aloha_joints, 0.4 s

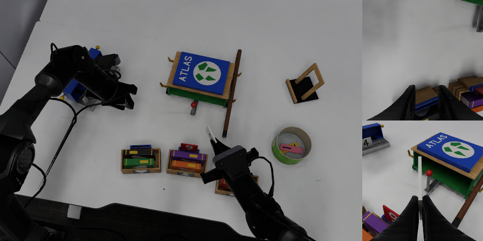R joints 41 84 -25 11 -34 -11, 297 -74 176, 76 54 -36, 60 -80 4, 2. L joints -6 108 -83 -26 67 0, 378 182 140, 2 -40 -91, 8 -91 40, 22. Camera 30 -37 944, 38 7 -92, 19 -98 0
[-0.099, 1.888, -1.456, -0.451, 1.172, 0.001, 0.22, 0.723, 1.460, -0.433, 0.197, -0.585, -0.186, 0.02]

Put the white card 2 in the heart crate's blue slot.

[-0.030, 1.992, -1.567, -0.248, 1.193, 0.152, 0.23, 0.670, 1.470, -0.488, 0.231, -0.454, -0.028, 0.00]
